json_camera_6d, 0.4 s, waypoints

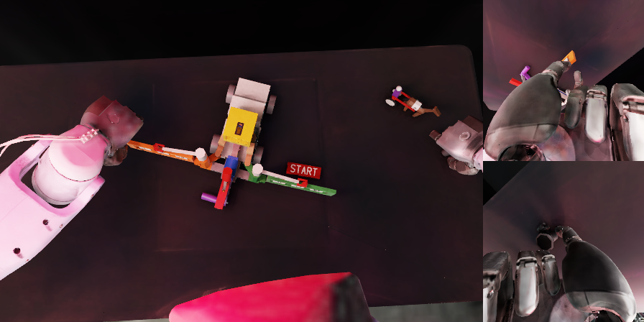R 471 -22 959, 30 9 95, 32 93 -19, 26, tips -51 -71 199, -47 -106 199, -28 -75 101, -8 -76 93, 11 -84 84. L -230 -43 838, -20 13 97, 23 -96 18, 16, tips -45 82 193, -44 106 191, -28 79 97, -7 80 91, 12 87 82. Camera 946, 0 -20 -98
{"right": {"position": [0.471, -0.022, 0.959], "rotation": [0.899, -0.363, -0.246, 0.322, 0.927, -0.191], "gripper": 0.026, "thumb": [-0.051, -0.071, 0.199], "index": [-0.047, -0.106, 0.199], "middle": [-0.028, -0.075, 0.101], "ring": [-0.008, -0.076, 0.093], "little": [0.011, -0.084, 0.084]}, "left": {"position": [-0.230, -0.043, 0.838], "rotation": [-0.953, -0.259, -0.158, 0.231, -0.956, 0.179], "gripper": 0.016, "thumb": [-0.045, 0.082, 0.193], "index": [-0.044, 0.106, 0.191], "middle": [-0.028, 0.079, 0.097], "ring": [-0.007, 0.080, 0.091], "little": [0.012, 0.087, 0.082]}}

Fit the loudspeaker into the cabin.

{"right": {"position": [0.469, -0.023, 0.954], "rotation": [0.902, -0.361, -0.238, 0.322, 0.928, -0.188], "gripper": 0.000, "thumb": [-0.048, -0.078, 0.196], "index": [-0.045, -0.100, 0.196], "middle": [-0.028, -0.075, 0.101], "ring": [-0.008, -0.076, 0.093], "little": [0.011, -0.084, 0.084]}, "left": {"position": [-0.228, -0.042, 0.837], "rotation": [-0.956, -0.258, -0.138, 0.230, -0.955, 0.189], "gripper": 0.018, "thumb": [-0.045, 0.083, 0.193], "index": [-0.044, 0.106, 0.191], "middle": [-0.028, 0.079, 0.096], "ring": [-0.007, 0.080, 0.091], "little": [0.012, 0.087, 0.082]}}
